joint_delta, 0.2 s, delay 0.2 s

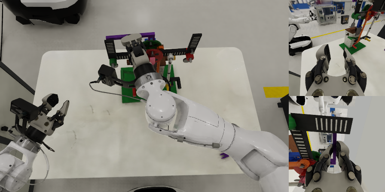R joints 147 81 -154 -93 -127 -19 52, 591 71 384, 96 29 0, -1 3 100, 10. L joints 60 4 -24 -115 16 -2 31, 458 306 260, 86 -51 -4, -51 -86 0, 40. Camera 186 53 897, 39 -2 -92, -6 -100 0

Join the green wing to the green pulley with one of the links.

R491499497501493506498490 L500500500500500500500501
